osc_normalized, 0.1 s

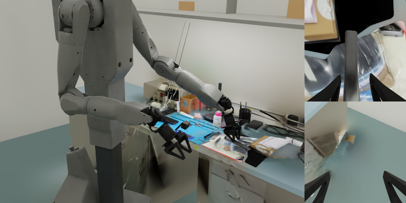R 593 -297 226, 78 -8 -62, 0 -99 13, 89. L 706 275 55, 43 -21 -88, -44 -90 0, 47. Base. Camera 955 -1396 879, -40 85 -34, 90 43 0

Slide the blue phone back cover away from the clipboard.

[0.000, 0.000, 0.000, 0.000, 0.000, 0.000, -0.98, -0.038, 0.022, 0.115, -0.001, -0.005, 0.010, -0.18, 0.002, 0.000, -0.003]
